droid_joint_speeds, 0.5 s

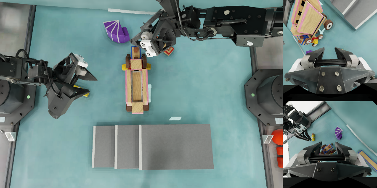R joints -17 1 25 2 14 18, 146 5 179, 22 73 -65, 83 -49 -27, 55. L joints 3 -23 59 4 18 46, 22 164 97, 6 -58 -82, -68 58 -45, 42. Camera -131 8 668, 21 -1 -98, 0 -100 1

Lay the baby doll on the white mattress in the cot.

[-0.27, 0.56, -1.03, 0.15, 1.34, -1.52, 0.19, 0.11, 0.24, -0.36, -0.15, 1.12, -0.47, 0.37]
